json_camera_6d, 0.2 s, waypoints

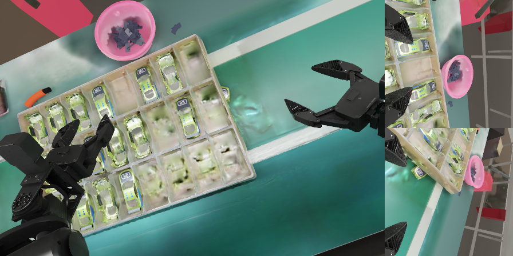R 239 -104 526, -54 -45 71, 64 -76 0, 92. L -250 -25 570, 1 -70 71, 97 -15 -17, 74. Camera 727, -12 -11 -99
{"right": {"position": [0.239, -0.104, 0.526], "rotation": [-0.542, -0.461, -0.702, 0.644, -0.765, 0.005], "gripper": 0.092}, "left": {"position": [-0.250, -0.025, 0.570], "rotation": [-0.223, -0.694, -0.684, 0.975, -0.149, -0.166], "gripper": 0.074}}

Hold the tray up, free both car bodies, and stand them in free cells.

{"right": {"position": [0.231, -0.098, 0.553], "rotation": [-0.588, -0.420, -0.692, 0.556, -0.831, 0.032], "gripper": 0.092}, "left": {"position": [-0.175, -0.039, 0.576], "rotation": [-0.259, -0.717, -0.647, 0.966, -0.196, -0.170], "gripper": 0.061}}
